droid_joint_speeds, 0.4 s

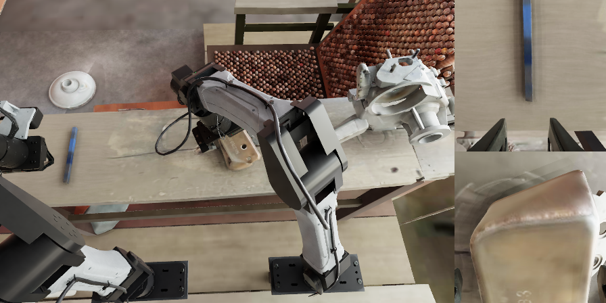R joints 37 121 95 -69 18 16, 338 -14 50, 11 -30 -95, 35 -88 32, 98. L joints 45 94 75 -61 10 42, 254 411 118, 24 -1 -97, 3 -100 1, 31. Camera -6 17 715, 41 -3 -91, -4 -100 2

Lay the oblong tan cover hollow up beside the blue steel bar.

[-0.01, 0.00, -0.06, 0.07, 0.00, -0.03, 0.00, 0.00, 0.00, 0.00, 0.00, 0.00, 0.00, 0.68]
